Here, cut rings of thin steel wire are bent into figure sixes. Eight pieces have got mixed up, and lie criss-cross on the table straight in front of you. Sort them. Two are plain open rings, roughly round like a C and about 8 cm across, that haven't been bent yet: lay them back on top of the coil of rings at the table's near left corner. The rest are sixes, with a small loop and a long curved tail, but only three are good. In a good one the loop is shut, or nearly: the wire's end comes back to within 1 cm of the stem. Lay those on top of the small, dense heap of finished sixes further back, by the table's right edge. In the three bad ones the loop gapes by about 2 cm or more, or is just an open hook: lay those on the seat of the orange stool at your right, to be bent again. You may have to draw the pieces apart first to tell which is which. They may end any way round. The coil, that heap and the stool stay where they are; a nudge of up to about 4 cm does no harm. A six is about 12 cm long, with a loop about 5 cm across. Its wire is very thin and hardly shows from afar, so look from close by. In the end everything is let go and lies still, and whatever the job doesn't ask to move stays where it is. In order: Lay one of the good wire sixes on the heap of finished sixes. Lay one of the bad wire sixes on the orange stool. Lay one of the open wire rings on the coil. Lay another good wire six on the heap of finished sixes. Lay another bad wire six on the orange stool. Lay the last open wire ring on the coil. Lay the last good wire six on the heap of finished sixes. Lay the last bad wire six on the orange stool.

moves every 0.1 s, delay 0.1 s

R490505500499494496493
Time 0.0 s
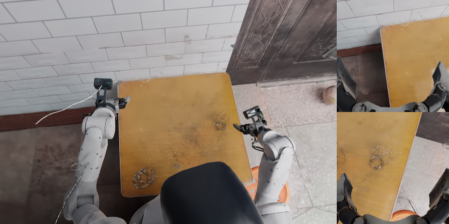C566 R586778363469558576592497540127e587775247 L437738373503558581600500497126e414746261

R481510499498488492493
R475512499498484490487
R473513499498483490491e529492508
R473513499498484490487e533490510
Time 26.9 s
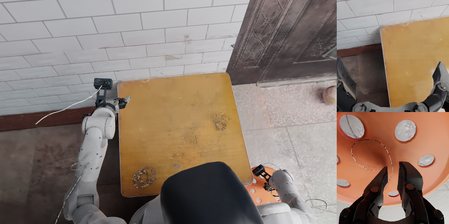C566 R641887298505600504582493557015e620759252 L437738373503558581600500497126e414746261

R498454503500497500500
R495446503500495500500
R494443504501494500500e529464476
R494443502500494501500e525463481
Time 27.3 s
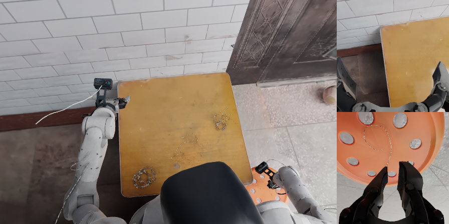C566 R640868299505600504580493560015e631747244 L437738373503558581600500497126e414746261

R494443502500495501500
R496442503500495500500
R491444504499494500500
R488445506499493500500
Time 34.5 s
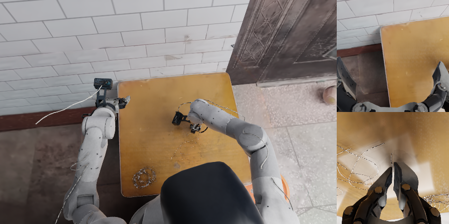C566 R530825364500600500538500593001e575720315 L437738373503558581600500497126e414746261

R500471502
R498470503
R498482502e508495501
R498493502e505501500
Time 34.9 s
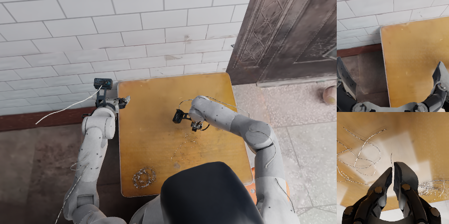C566 R531816364501600500538500593001e579715316 L437738373503558581600500497126e414746261

R498499499
hold
hold
R499498501
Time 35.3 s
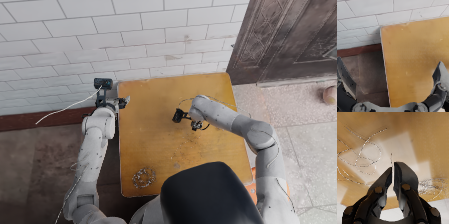C566 R530815364500600500538500593001e580716316 L437738373503558581600500497126e414746261

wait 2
R491500492
R482500484
R475500477
R474500475
R474500475
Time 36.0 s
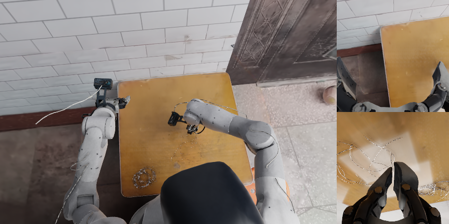C566 R523815358500600501539499592001e578715316 L437738373503558581600500497126e414746261

R474501475
R474501474
R474501474499498500500
R474501474e489509498
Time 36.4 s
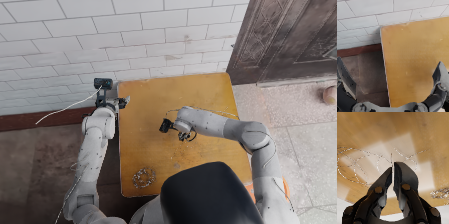C566 R513815349500600501538499592001e574716316 L437738373503558581600500497126e414746261

R475501475e489509498
R473502473
R474501474
R474501474
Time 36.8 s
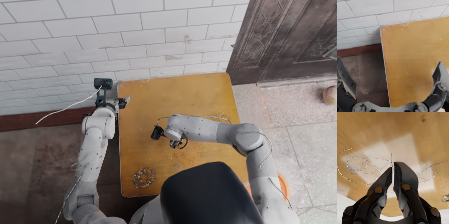C566 R502815340501600500538499593001e568718315 L437738373503558581600500497126e414746261

R474501475
R474501475500498501500
R475501475
R475501475
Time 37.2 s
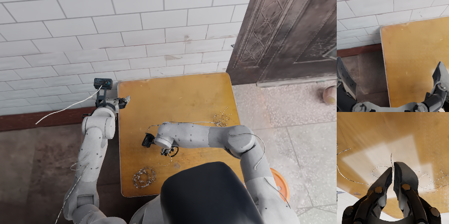C566 R492815331500600501537499593001e561720314 L437738373503558581600500497126e414746261

R475501474
R475501475
R475501475
R475502476
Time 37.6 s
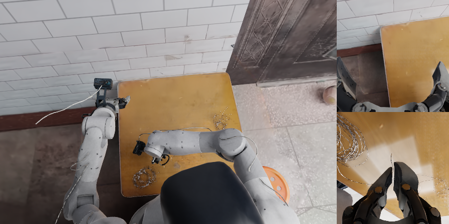C566 R481815321500600501536499593001e553722311 L437738373503558581600500497126e414746261

R476502476499499500500
R485502485
R488504488
R488506488
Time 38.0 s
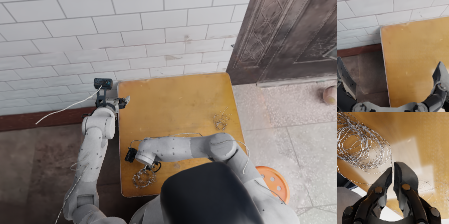C566 R473816314499600500535500594001e546723308 L437738373503558581600500497126e414746261

R489505488
R493508493
R495510495
R496510494
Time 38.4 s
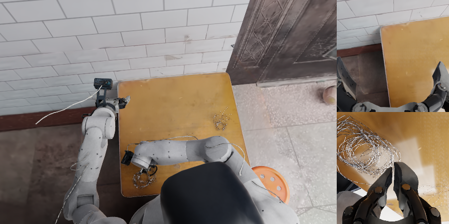C566 R469818311499600500536500593001e542725305 L437738373503558581600500497126e414746261

R497509496
R498508498
R499507498
R499505498
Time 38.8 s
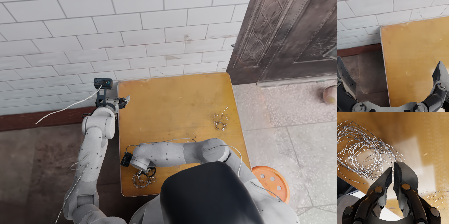C566 R468821309500600500536500593001e540727304 L437738373503558581600500497126e414746261

R499506498
R498507498e498509495
R499506498e499509495
R499503496
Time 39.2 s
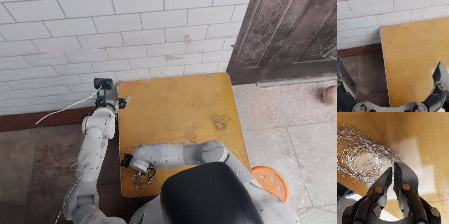C566 R467823309500600501535499594001e539729302 L437738373503558581600500497126e414746261

hold
hold
hold
R500500500500499500515
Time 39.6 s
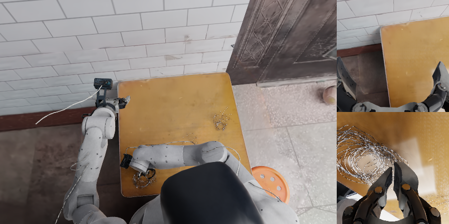C566 R467824309500600500535500594001e539730302 L437738373503558581600500497126e414746261

R500500500500499500515
R500500500500500500511
hold
hold
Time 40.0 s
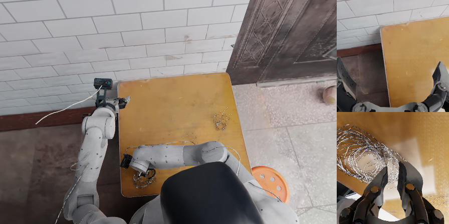C566 R467824308500600500535500594015e539730302 L437738373503558581600500497126e414746261

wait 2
R504488502
R509475504
R517475509500498500500
R525482511
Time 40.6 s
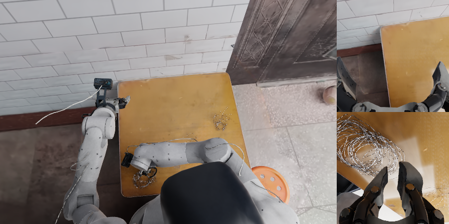C566 R470818309500600500535500594015e543727305 L437738373503558581600500497126e414746261

R530492513
R530498513500498500500
R531501512
R532502513
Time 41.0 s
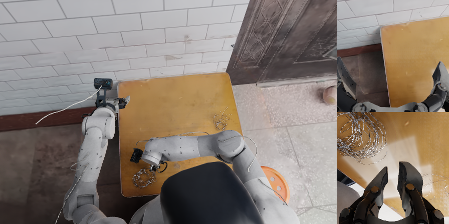C566 R482815314500600500533500594015e555724311 L437738373503558581600500497126e414746261

R532502513500498500500
R532502513
R532502512
R532502512500498500500
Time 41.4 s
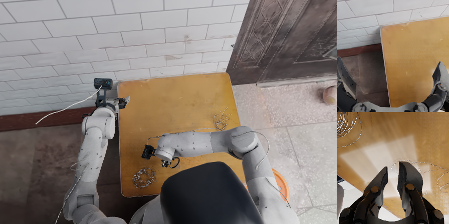C566 R495816319500600500531500595015e567722314 L437738373503558581600500497126e414746261

R532502513
R531502513
R519501507
R516501506501499500500
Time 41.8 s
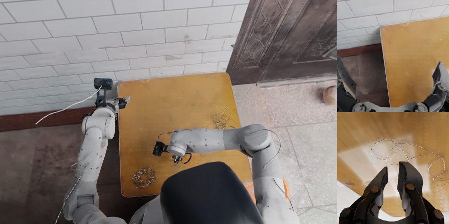C566 R507817324500600499530501595015e577720315 L437738373503558581600500497126e414746261

R517501506
R516501506
R512500504500499500500
R511500504
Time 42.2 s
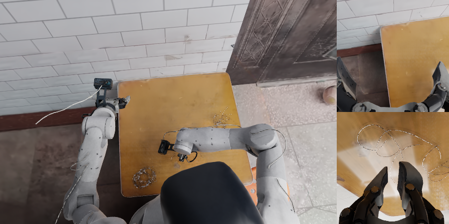C566 R513817326500600500529500596015e582719315 L437738373503558581600500497126e414746261

R511501504
R508501503500499500500
R507501503
R507500503
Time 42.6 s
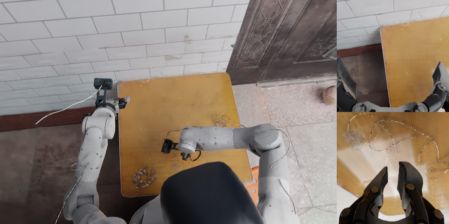C566 R517817327500600500528500596015e586718315 L437738373503558581600500497126e414746261

R505500502
R505500501
R506501502
R505501502
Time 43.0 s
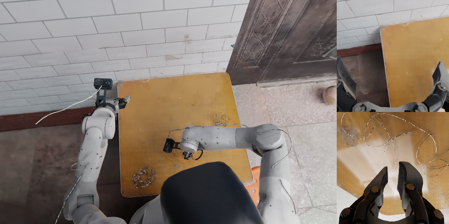C566 R519817328500600500528500596015e587718314 L437738373503558581600500497126e414746261

R502500501
hold
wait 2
R501508500
R501516500
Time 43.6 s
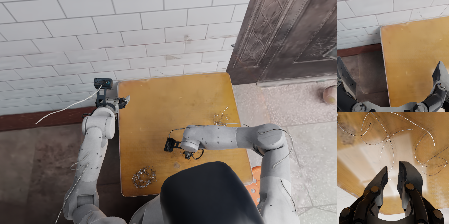C566 R520818329499600500528500596015e588718314 L437738373503558581600500497126e414746261

R502519499
R501517498
R500511499
R500507499
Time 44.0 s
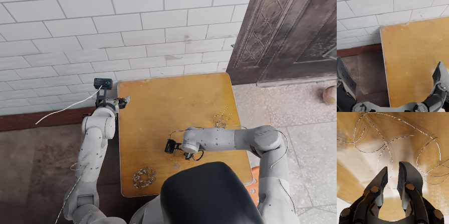C566 R520824329500600500528500596015e587721314 L437738373503558581600500497126e414746261

R500504500500499500494
R500503499500499500494
R500502499500500499488
R501502499500500499492
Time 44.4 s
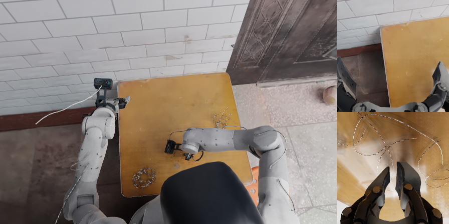C566 R520825329499600500527500596005e586722314 L437738373503558581600500497126e414746261

hold
hold
hold
R501489500
R501478500
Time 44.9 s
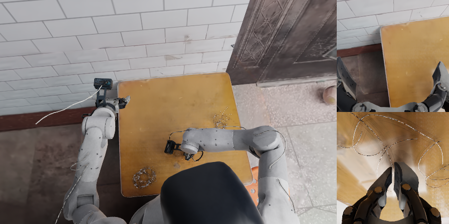C566 R520825329500600500527500596002e586721314 L437738373503558581600500497126e414746261

R498471502
R497471502e509491500
R497482501e507497499
R497492501
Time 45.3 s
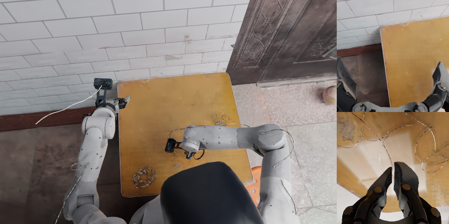C566 R521816329501600500527500596002e589718314 L437738373503558581600500497126e414746261

R498497500
R499498501
R498498501
R498498501
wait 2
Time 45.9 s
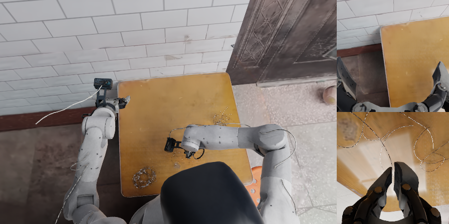C566 R520815329500600500527500596002e590717314 L437738373503558581600500497126e414746261

hold
R509500509500501500500
R518500518500502500500
R524501524501504500500
R525501525501504500500
R527501525501503500500
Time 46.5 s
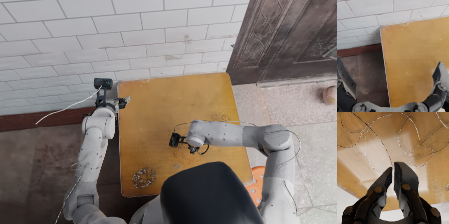C566 R527815335500600501530499595002e594716313 L437738373503558581600500497126e414746261

R527501525501503500500
R527501525501503500500
R526501525501503500500
R526501525501504500500
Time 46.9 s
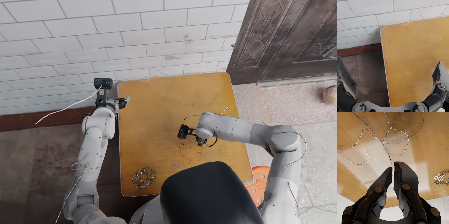C566 R538815345499600502533498594002e599715311 L437738373503558581600500497126e414746261

R526501525501504500500e511505495
R527501525501503500500e510506495
R525502524500504500500
R525502524501504500500
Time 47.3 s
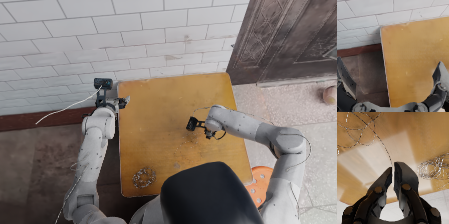C566 R548815355500600503537497593002e603716310 L437738373503558581600500497126e414746261

R525501524501503500500
R526501524501503500500
R526501525501504500500
R527501525501504500500
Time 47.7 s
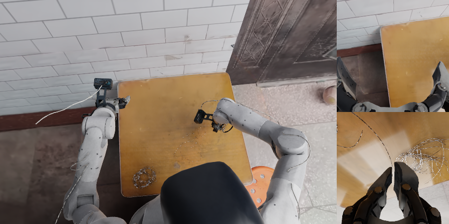C566 R558815364500600504541496591002e605716309 L437738373503558581600500497126e414746261

R526501525501504500500
R526502524501503500500
R525502524501503500500e495509500
R515501514e497508500
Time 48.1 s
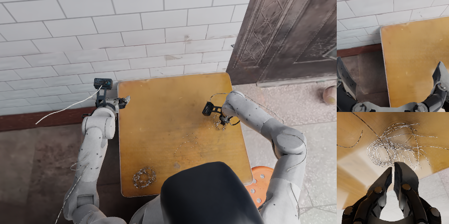C566 R569815374500600506545495589002e604717309 L437738373503558581600500497126e414746261

R511503511500503501500
R512505513
R513504511500502500500
R510506508
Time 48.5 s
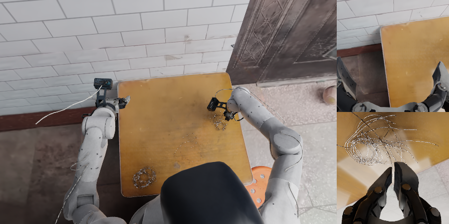C566 R574816379499600506547495588002e602719310 L437738373503558581600500497126e414746261

R507508506500501500500
R507508505
R505507503
R504507502500501500500
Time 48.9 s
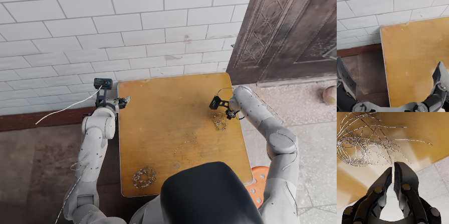C566 R578818382499600507549495587002e599721310 L437738373503558581600500497126e414746261

R503508501
R503506501
R502506501
R503507501
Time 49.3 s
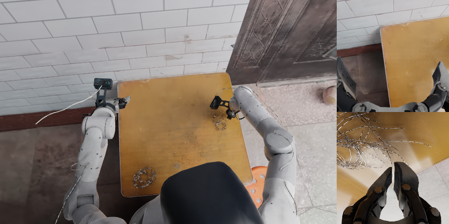C566 R579820383499600507550494586002e597723311 L437738373503558581600500497126e414746261

R503507500500501499500
R502504499
R501502499
hold
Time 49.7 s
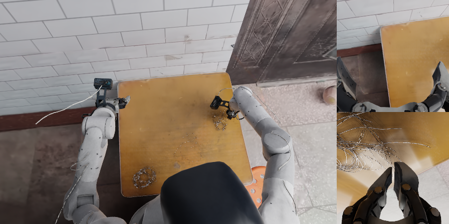C566 R579822384500600507551494586002e596724311 L437738373503558581600500497126e414746261

hold
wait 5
R500500500500500500515
R500500500500500500515
R500500500500500500511
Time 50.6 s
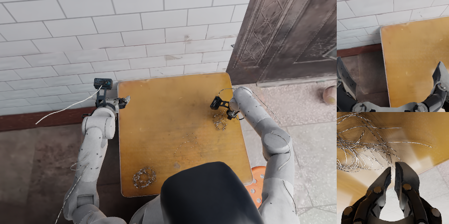C566 R580822384500600507551494586009e596724311 L437738373503558581600500497126e414746261

hold
hold
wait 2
R496488496500498500500
R493476491500497500500
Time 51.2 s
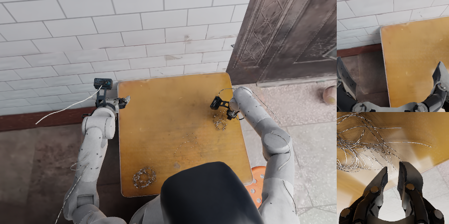C566 R579822383500600507550494586015e597723310 L437738373503558581600500497126e414746261

R486478484500494501500
R480486477499492501500
R478494472499491500500
R479498472500492500500
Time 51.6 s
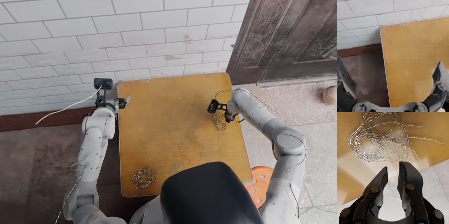C566 R574815376500600506543495590015e605718309 L437738373503558581600500497126e414746261

R479500471499492500500
R479500471499491500500
R479500472499492500500e508505495
R480501472499492500500e507507495
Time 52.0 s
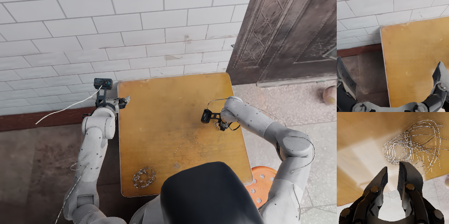C566 R565815365500600505532495595015e609717307 L437738373503558581600500497126e414746261

R477501471499492501500
R478500471499492500500
R479500471499492500500
R479501471499492500500
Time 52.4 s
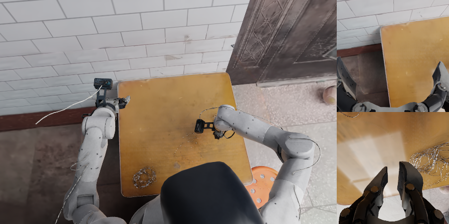C566 R556816354499600504521496598015e610719305 L437738373503558581600500497126e414746261

R480502470499492500500
R479502470499492500500
R479502470499492499500
R479501471499492499500
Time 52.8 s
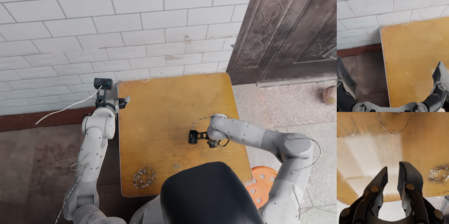C566 R548816342499600503510497599015e610720306 L437738373503558581600500497126e414746261

R479501471498491500500e494509501
R480501471499492500500e494509501
R486500482499495501500
R488500485499495500500
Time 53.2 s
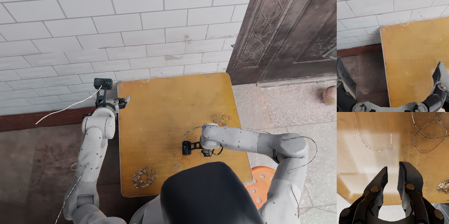C566 R540817332500600501500499600015e607722306 L437738373503558581600500497126e414746261

R489501484500496500500
R489501485500496500500
R492500488499497500500
R492500489499497500500
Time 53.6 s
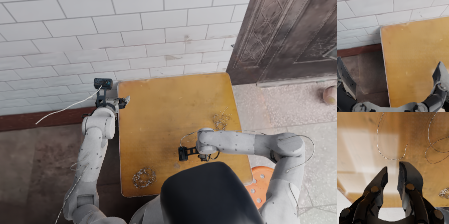C566 R535817326500600501494499600015e605723307 L437738373503558581600500497126e414746261

R493500490
R495500491500498500500e494495504
R496500493e494494504
R496500495500498499500
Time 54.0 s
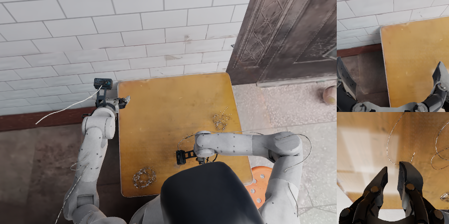C566 R533818323499600500491500600015e603723308 L437738373503558581600500497126e414746261

R497500496
R497500496500499500500
R497500495500498500500
R497500495
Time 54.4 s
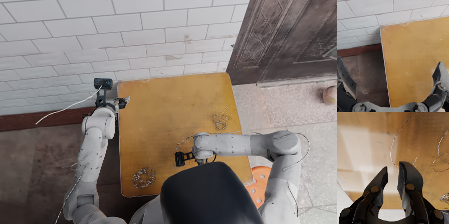C566 R531818321500600500489500599015e602722309 L437738373503558581600500497126e414746261

R498500497
Re498496502
Re498495502
hold
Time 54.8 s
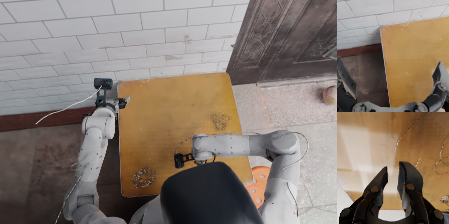C566 R530818320500600500488500599015e601722309 L437738373503558581600500497126e414746261

hold
hold
R500507500
R501515501500499500500
R502518500
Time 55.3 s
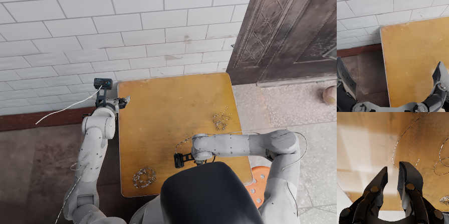C566 R530819321500600501487499599015e600722310 L437738373503558581600500497126e414746261

R502517499
R501511499
R501507499
R500504499500499500493
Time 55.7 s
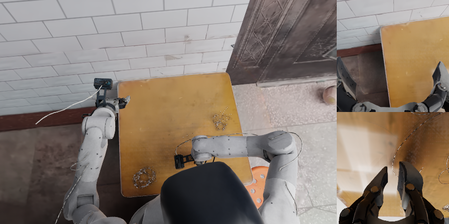C566 R531825321500600500487500599015e599724309 L437738373503558581600500497126e414746261

R501504499499499500493
R501502499499500500489
R501502500500500500493
hold
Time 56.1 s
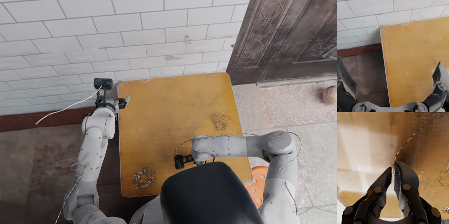C566 R531825320500600500486500599002e599724309 L437738373503558581600500497126e414746261

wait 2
R501489500
R501478500
R499472502
R498472502
